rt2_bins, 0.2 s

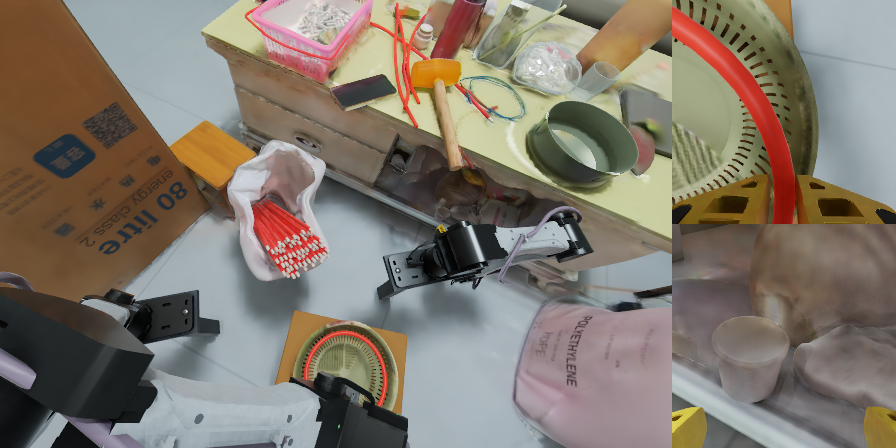R 152 -555 44, 94 -24 -23, -21 -97 16, 70. L -245 -31 266, -35 -9 -93, -84 47 27, 10. Camera -88 -4 839, 37 -17 -91, -21 -97 10

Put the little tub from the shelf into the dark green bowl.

0 128 127 128 128 128 128 64 128 128 128 128 128 128 255
